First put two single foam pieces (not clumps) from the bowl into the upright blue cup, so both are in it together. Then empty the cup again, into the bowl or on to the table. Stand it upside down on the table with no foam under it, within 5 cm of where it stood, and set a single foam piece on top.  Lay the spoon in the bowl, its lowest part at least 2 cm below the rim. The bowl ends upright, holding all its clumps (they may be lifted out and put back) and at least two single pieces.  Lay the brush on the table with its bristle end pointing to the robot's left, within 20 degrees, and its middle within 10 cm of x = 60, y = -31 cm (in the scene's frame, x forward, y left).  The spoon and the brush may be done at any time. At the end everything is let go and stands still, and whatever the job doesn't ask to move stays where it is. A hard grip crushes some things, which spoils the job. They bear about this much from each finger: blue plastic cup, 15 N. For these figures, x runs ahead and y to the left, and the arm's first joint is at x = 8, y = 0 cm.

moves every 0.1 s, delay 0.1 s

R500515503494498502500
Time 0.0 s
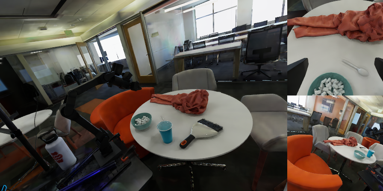C523 R469565448554564555569504428086

R497553508480492508500
R488597510463484514500
R476621501451476518500
R464617488448472519500
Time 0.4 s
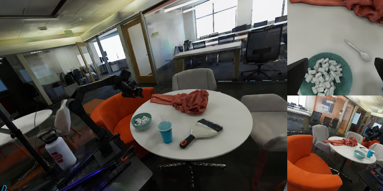C523 R466591452537586536580490440086

R463592479455473517500
R474555481471481511500
R490521491488492504500
R498504498
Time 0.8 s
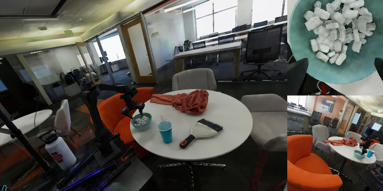C523 R454623447515599494596484477086

hold
hold
hold
R501504500500500500495
R501509500500500500495
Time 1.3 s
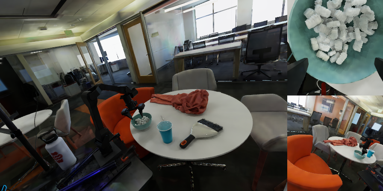C523 R454624447515599493596484477084

R501511500500500500492
R501510500500500500492
R501508500500500500495
R501508500500500501492
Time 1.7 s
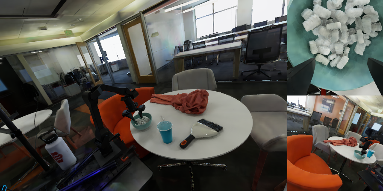C523 R454627447515599494596484477069

R501507499500500500492
R501506499500500500492
R500506500500500500492
R500505501500500500492
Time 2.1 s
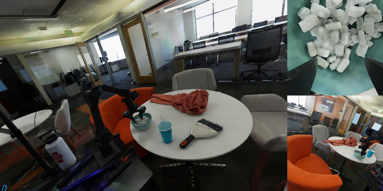C523 R455630447515599494596483476047

R500505500500500500492
R501505500500501500492
R501505500500501500492
R500505500500500501492
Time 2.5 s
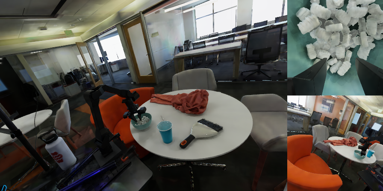C523 R455632447515599494596483476039

R500505500500500500492
R500505499500500500492
R501505500500500500492
R501505500500500500492
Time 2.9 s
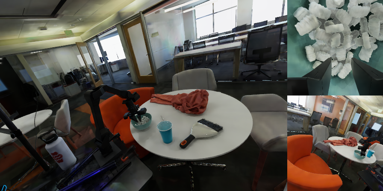C523 R455634447515599494596483476020

R500505500
R500503500500500500495
hold
hold
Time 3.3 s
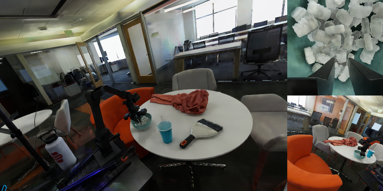C523 R455635447515599494596483476017

hold
R501506500
R502512499
R503515499
R503514499
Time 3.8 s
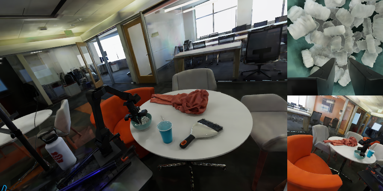C523 R456638446515599494596483476017

R502510500
R501507499
R500504499
R500502500
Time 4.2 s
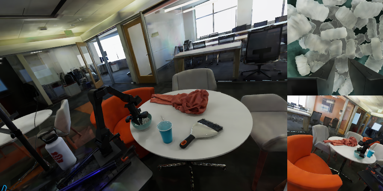C523 R456642446516599494596483476017

hold
hold
R500500500500500500495
R500500499500500500495
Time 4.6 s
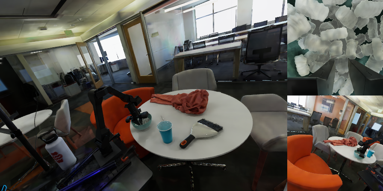C523 R456642446515599493596483476015

R500500500500500500495
hold
hold
hold
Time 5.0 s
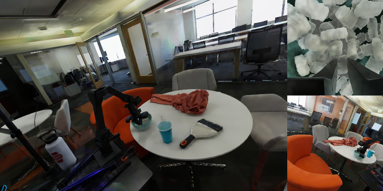C523 R456642446515599493596483476010

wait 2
R499495500
R498489501
R499485501
R500485500
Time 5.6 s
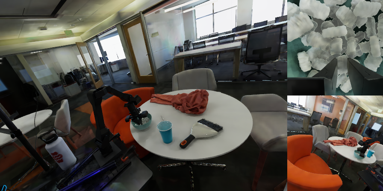C523 R456639446515599493596484476010

R501485500
R501485500
R501485500
R501484500
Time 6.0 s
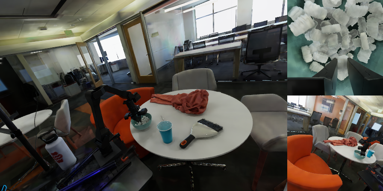C523 R456634446515599493596484476010

R501484501
R500485500
R500490500
R500495500
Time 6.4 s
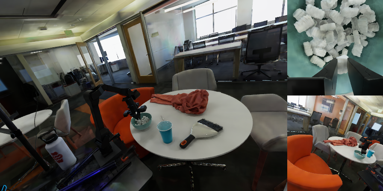C523 R456628446515599493596484476010

R500499500
hold
hold
R504498499500502501500
R515494496501509501500
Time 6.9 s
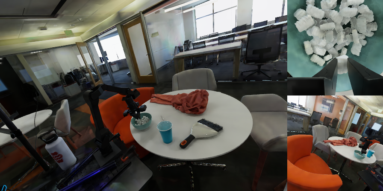C523 R457627446515599493595484475010

R529489490502518502500
R542484482503526503500
R551481472504532504500
R556478462504536505500
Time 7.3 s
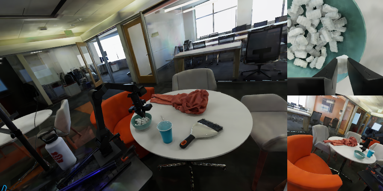C523 R471622441510599493586488450010

R555478453505539505500
R551478445505540504500
R544480439504538504500
R536483440504535503500
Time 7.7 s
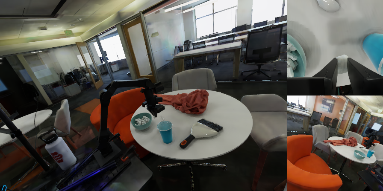C523 R495614422500600496548496412010

R526486446504530503500
R517490458503523502500
R509494475502513501500
R503498491501505501500
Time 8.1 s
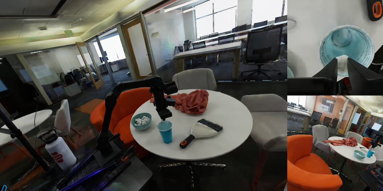C523 R506608400496600501509501400010

hold
hold
hold
hold
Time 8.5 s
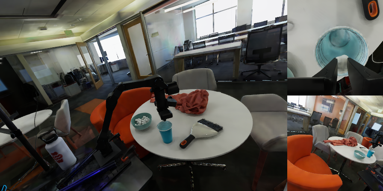C523 R506608400495600501509502400010

R498506499
R496512498
R494514498
R495512498
R498512499
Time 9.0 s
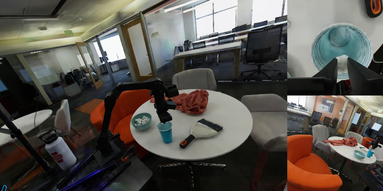C523 R505613399495600501509502400010

R500513499
R500514500
R500514500
R500513500
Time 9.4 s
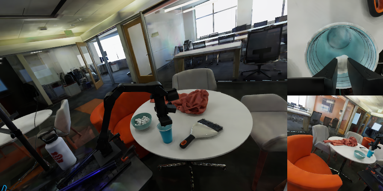C523 R504618399495600501509502400010

R500512500
R499510500
R500510500
R500509500
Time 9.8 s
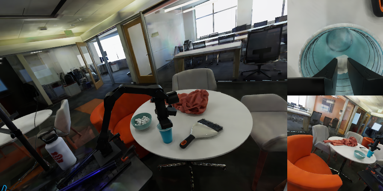C523 R504623399495600501509502400010

R500508500
R500506500
R500507500
R500506500
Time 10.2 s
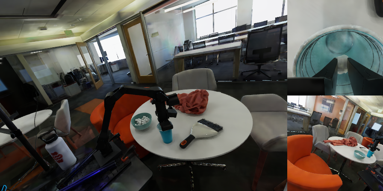C523 R504626399495600501509502400010

R500506500
R500505500
R500505500
R500505500
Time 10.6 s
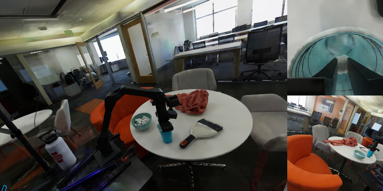C523 R504628399495600501509502400010

R500504500
R500504500
R499505500
R499505500
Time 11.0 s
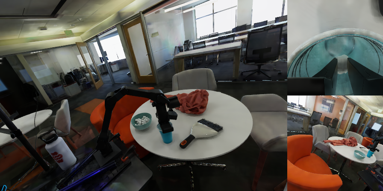C523 R504630399495600501509502400010

R500505500
R500505500
R500503500
R500501500500501500512
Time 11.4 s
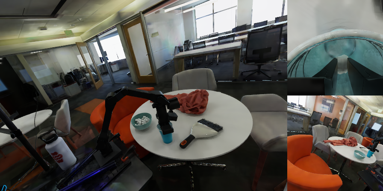C523 R504632399495600501509502400010

R500500500500501500512
R500500500500501500508
hold
hold
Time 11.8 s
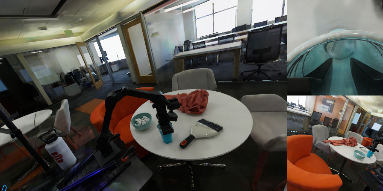C523 R504632399495600501508502400022

hold
hold
hold
hold
